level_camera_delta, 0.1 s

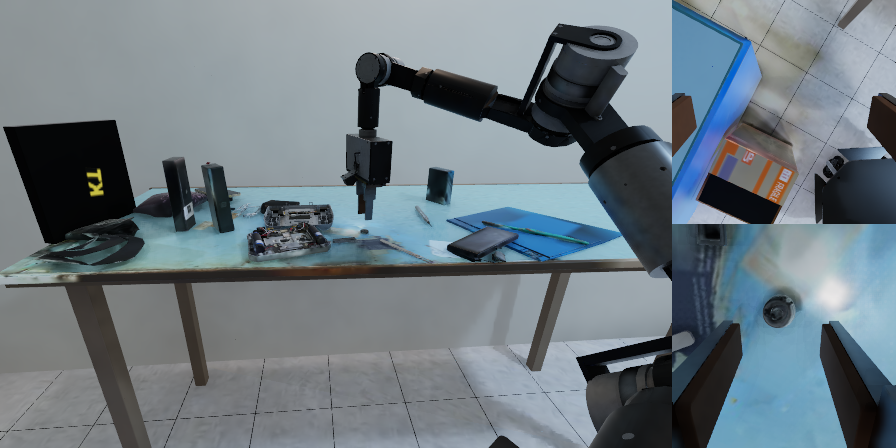R 67 239 686, 0 100 0, -31 0 95, 33. L -619 73 77, -17 95 26, 83 -1 56, 74. Base. Head -36 22. Camera 291, 0 37 93, 100 0 0

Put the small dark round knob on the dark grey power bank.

R500505500499500501499 E500500
